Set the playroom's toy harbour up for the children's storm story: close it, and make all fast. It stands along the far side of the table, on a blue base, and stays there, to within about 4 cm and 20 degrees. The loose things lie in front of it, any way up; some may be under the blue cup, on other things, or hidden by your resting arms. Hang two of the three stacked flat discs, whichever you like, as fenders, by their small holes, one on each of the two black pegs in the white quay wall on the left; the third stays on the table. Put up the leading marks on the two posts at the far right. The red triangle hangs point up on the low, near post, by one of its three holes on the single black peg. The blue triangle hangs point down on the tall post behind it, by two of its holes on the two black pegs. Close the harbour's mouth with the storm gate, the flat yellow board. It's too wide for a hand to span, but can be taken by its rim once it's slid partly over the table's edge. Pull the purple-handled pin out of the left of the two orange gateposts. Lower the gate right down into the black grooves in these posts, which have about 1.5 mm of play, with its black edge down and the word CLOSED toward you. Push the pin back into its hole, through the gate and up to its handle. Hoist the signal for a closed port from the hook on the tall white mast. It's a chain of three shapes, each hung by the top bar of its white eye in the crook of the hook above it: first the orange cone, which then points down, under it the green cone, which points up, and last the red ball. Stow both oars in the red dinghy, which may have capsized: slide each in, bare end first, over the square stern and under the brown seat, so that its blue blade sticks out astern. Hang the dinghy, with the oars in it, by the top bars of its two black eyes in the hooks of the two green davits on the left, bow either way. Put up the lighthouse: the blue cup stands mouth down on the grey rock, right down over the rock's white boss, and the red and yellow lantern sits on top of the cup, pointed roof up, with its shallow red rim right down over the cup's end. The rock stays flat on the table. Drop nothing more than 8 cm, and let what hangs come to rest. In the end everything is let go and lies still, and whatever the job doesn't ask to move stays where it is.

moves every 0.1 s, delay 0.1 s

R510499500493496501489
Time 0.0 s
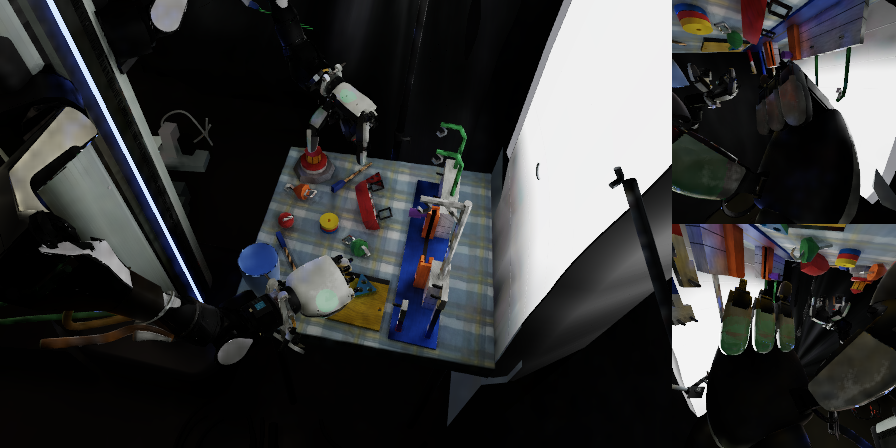C552 R490688361492553585407527474095 L499676436469536412593495465095

R521496500486492501489
R530492500483491500481 L499502500
R533491499482492499486
R531494500481492498480
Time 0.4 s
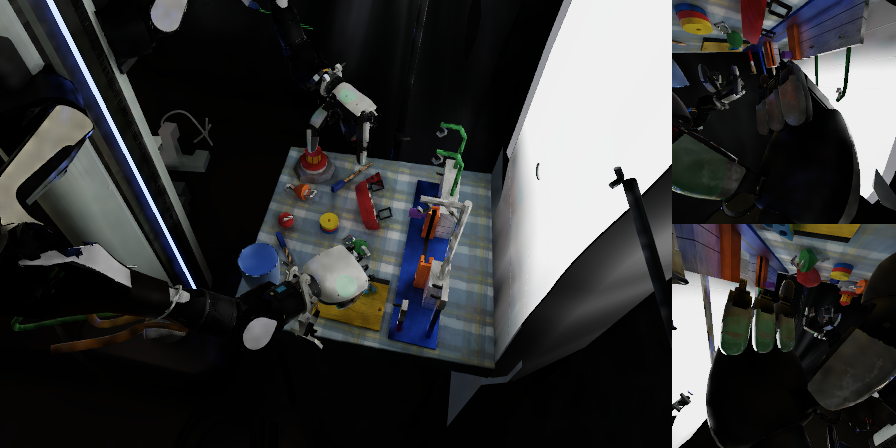C552 R496688362481566573410518460080 L499676436469536412593495465095

R531495503481493498486
R528496505482493497487
R528497506483493496493
R518497505490496497500
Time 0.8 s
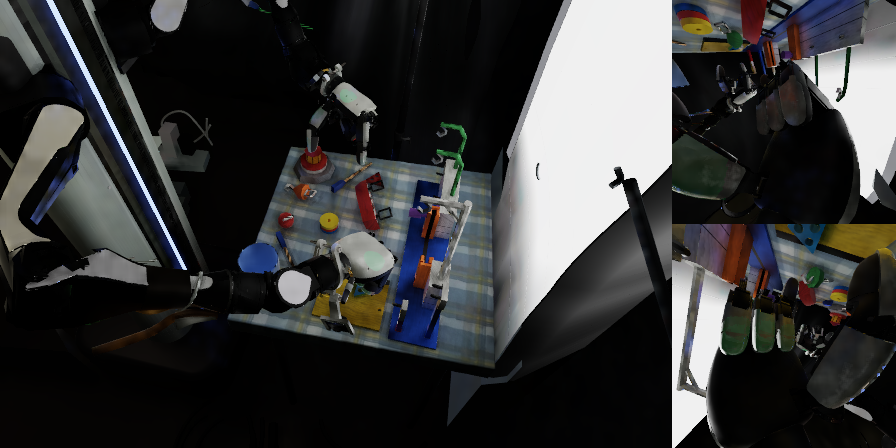C552 R506687363474583549416506446060 L499676436469536412593495465095

R515500505490496497500
R513502505489496499500
R512501503491497498500
R508503504496498497500
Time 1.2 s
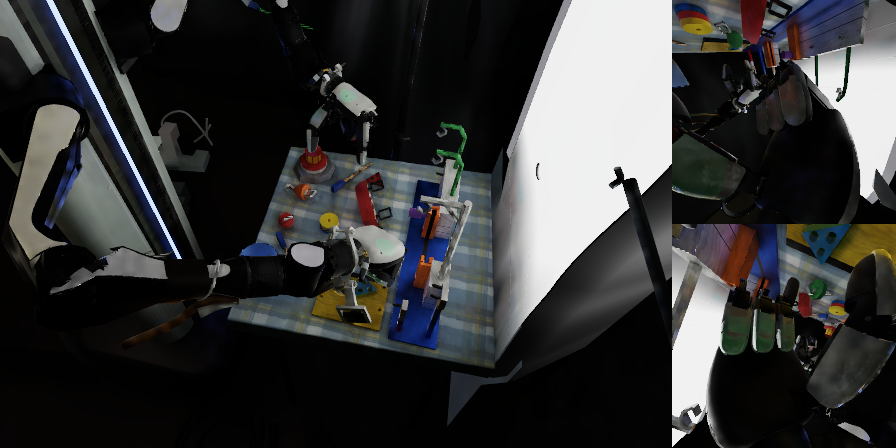C552 R510688363474589538418500443060 L499676436469536412593495465095

R504506502
R502507501
R501507500500500501500
R501507500
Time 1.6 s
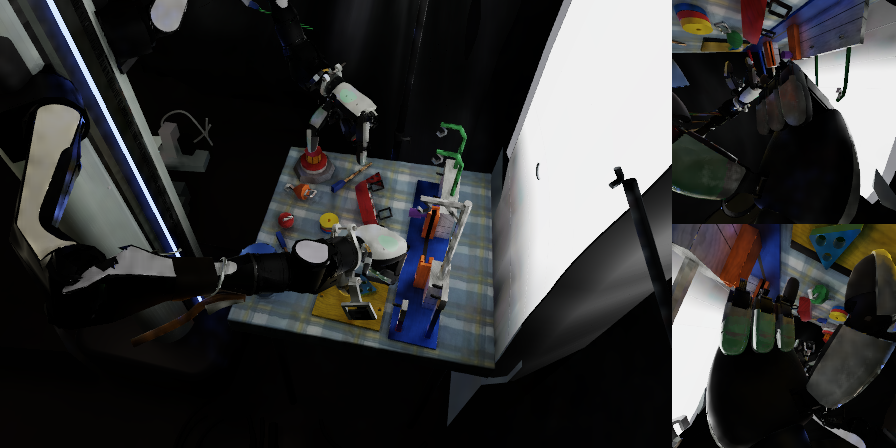C552 R512690364475590535419500441060 L499676436469536412593495465095

R501508500499500500500
R500505501
R500502502
hold
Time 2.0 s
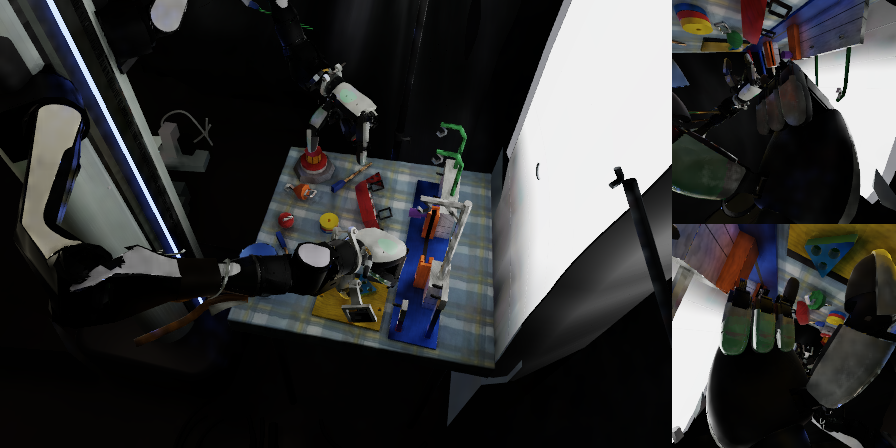C552 R512693364475591534419499441060 L499676436469536412593495465095

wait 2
R501508501
R501517501501498500500
R499519501
R499516502
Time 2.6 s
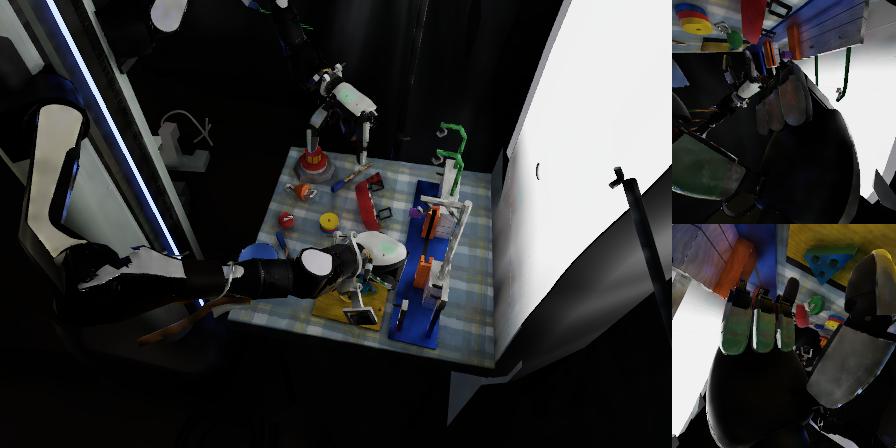C552 R512696364475591534420500440060 L499676436469536412593495465095

R500513502
R500513502
R499508502
R499504501
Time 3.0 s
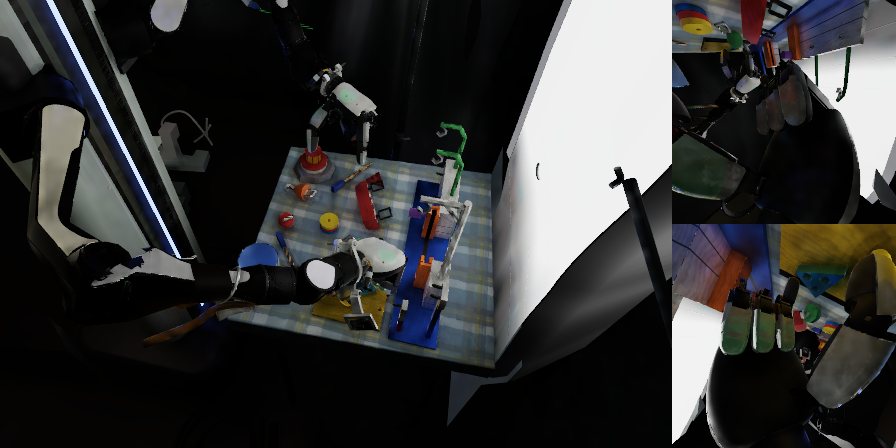C552 R512700364475590535420501440060 L499676436469536412593495465095

R498504502499499500468
R498504502499499500468
R498504502499500501477
R498503502500500501486
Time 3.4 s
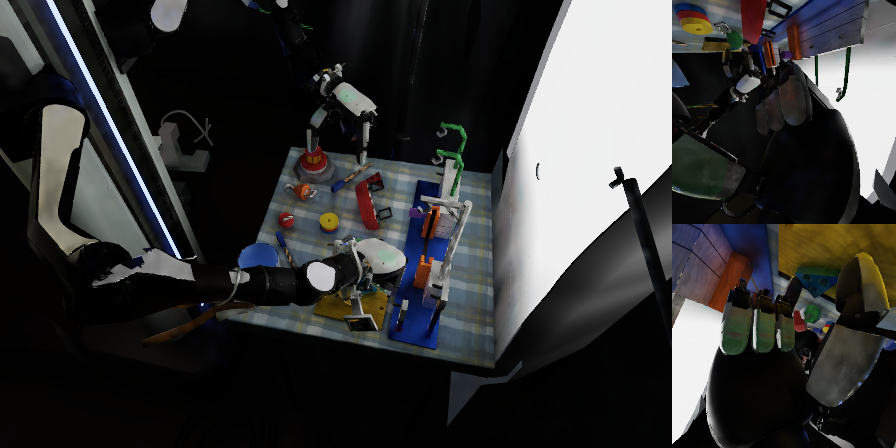C552 R513700364475590535420501440045 L499676436469536412593495465095

R499503501499500500486
R499503501499500500486
R489501507500499501490
R481498512500497501490
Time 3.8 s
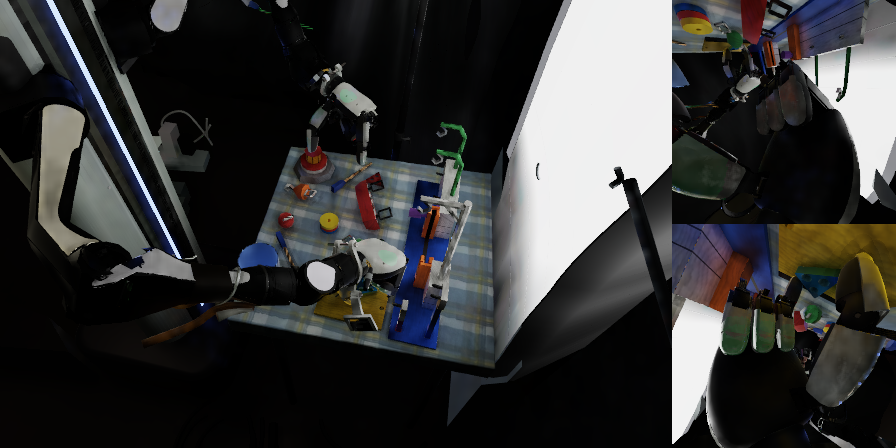C552 R513700364476591534420501441045 L499676436469536412593495465095

R473499516500496501490
R472499517500497501490
R473500515501498502490
R477500512
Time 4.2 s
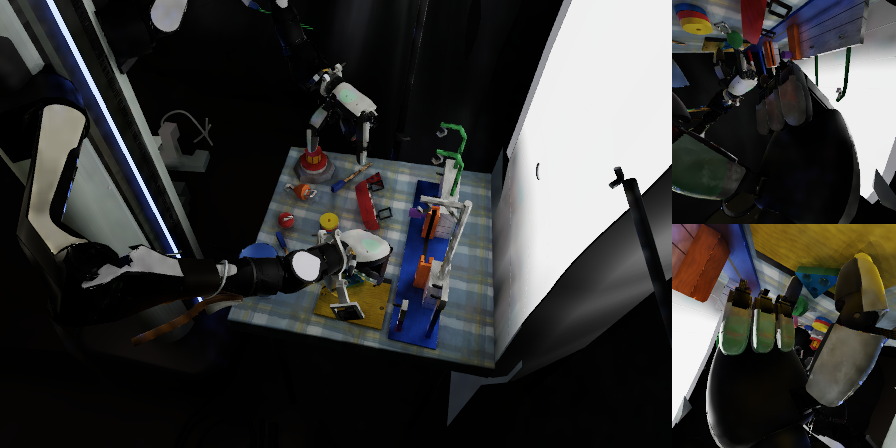C552 R505700369475591532422501437044 L499676436469536412593495465095

R481499509
R488499505
R490499504501499501490
R491499503
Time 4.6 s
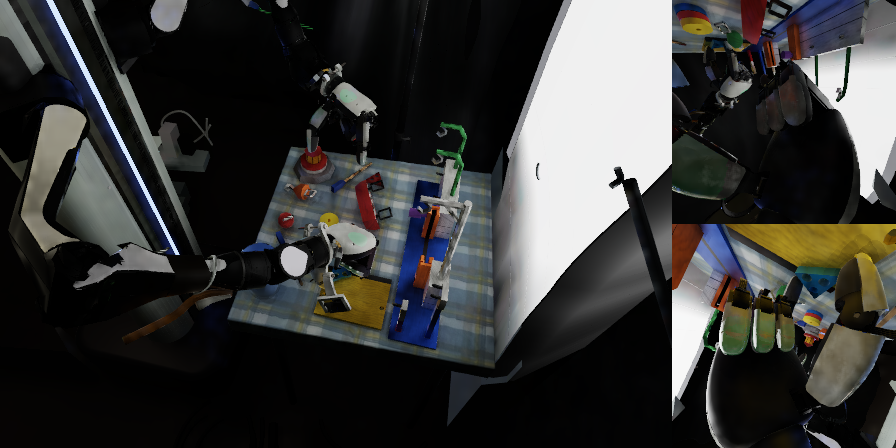C552 R499700373473591532423500436044 L499676436469536412593495465095

R491499504
R491499504
R491499504501499501490
R491499504
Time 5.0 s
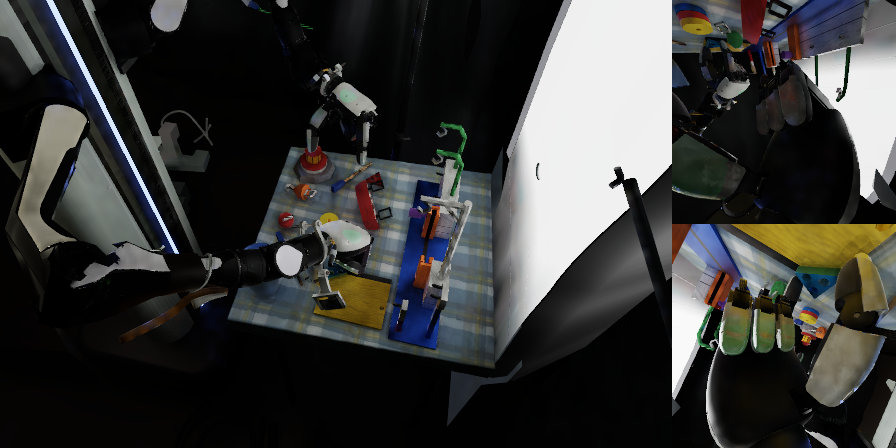C552 R497700374473591532424500435044 L499676436469536412593495465095

R493499503
R495499501
R497499500
R499499499
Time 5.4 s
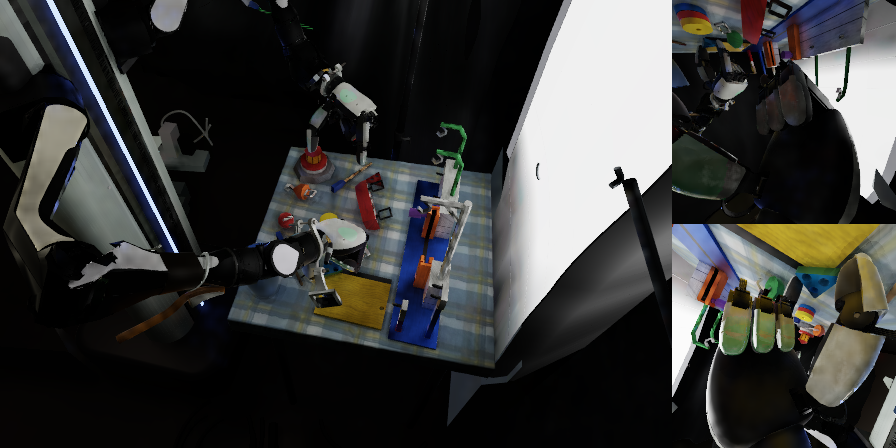C552 R495700375472591532425500434044 L499676436469536412593495465095

hold
hold
hold
R499500499500500500518
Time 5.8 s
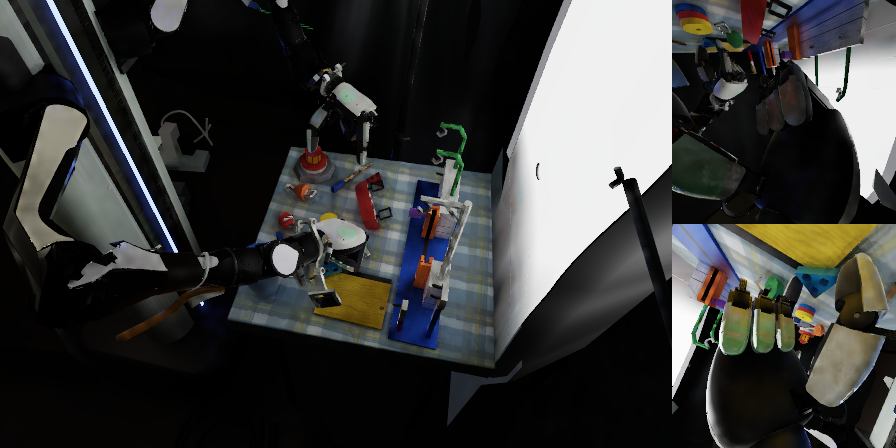C552 R495700375472591532425500434044 L499676436469536412593495465095

R499500500500500500518
R499500500500500500513
R501499500500500499507
R502498500500500499506
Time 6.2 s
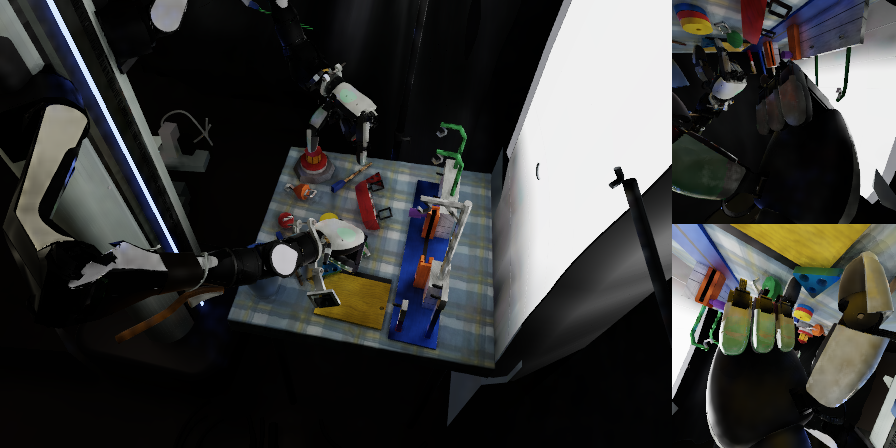C552 R494701375472590532425500434049 L499676436469536412593495465095

R501499500500500500505
hold
hold
hold
